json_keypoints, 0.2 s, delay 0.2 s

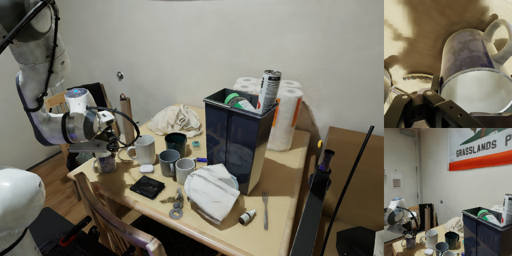R 463 263 72, 26 14 -96, -49 87 0, 79. Camera -48 -471 664, 75 44 -49, 50 -86 0
{"arm": {"points": [432.8, 245.9, 186.5, 487.7, 220.0, 71.8, 439.2, 306.0, 71.7]}}

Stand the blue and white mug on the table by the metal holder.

{"arm": {"points": [432.2, 244.7, 185.2, 488.9, 214.5, 70.4, 436.0, 308.2, 70.1]}}
